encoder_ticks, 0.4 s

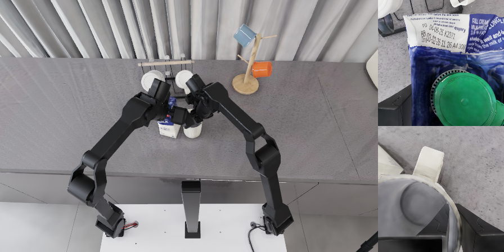R joints 34 123 119 -69 1 5, 401 -33 73, 26 15 -95, 48 -88 -1, 4. L joints -31 96 93 -52 -8 -11, 383 99 149, 56 -18 -81, -29 -96 0, 57. Camera -136 3 870, 53 1 -85, -1 -100 -2
2434,3445,3401,1263,2063,2108,4,1697,3138,3105,1459,1958,1919,57

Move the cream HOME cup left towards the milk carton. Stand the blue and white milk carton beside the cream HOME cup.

2435,3449,3405,1260,2066,2108,24,1697,3138,3102,1461,1961,1919,86
